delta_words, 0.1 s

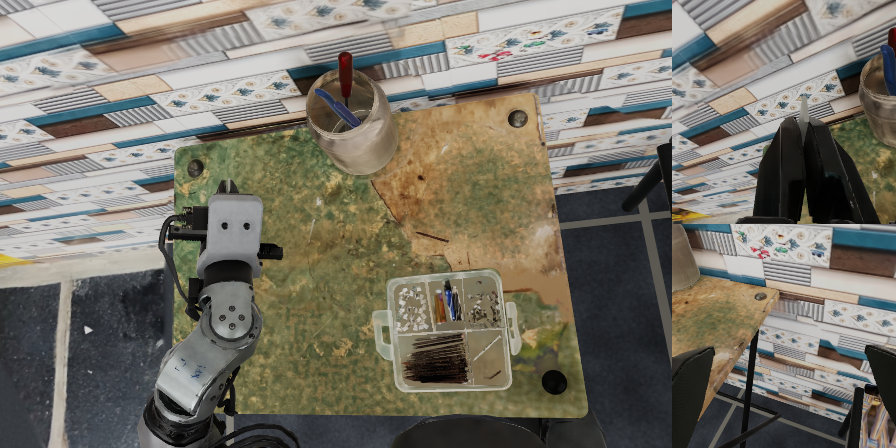R 267 678 101, -41 28 87, 91 6 42, 82. L -269 549 193, -19 30 93, 86 50 2, 2. Camera 870, -25 94 25, 97 25 0

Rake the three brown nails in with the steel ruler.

R right 0 tipaway 0 L right 25 up 7 away 23 tipnear 1 tipright 1 close 2
